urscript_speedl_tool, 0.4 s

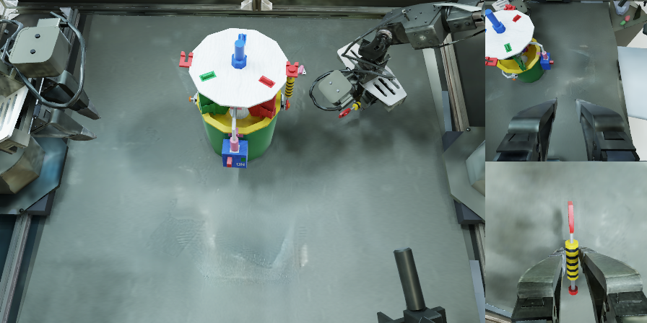R 235 800 523, -3 100 -2, -55 0 83, 12. L -207 527 314, 64 77 -2, -3 -1 -100, 24. Camera 836, -1 90 44, 100 1 0

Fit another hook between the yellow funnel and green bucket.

speedl(in_tool([0.019, 0.003, -0.113, -0.26, 0.13, -0.04]), a=5) # right
rq_move(255) # right
speedl(in_tool([-0.001, -0.012, 0.010, -0.04, 0.30, 0.18]), a=5) # left
rq_move(132) # left
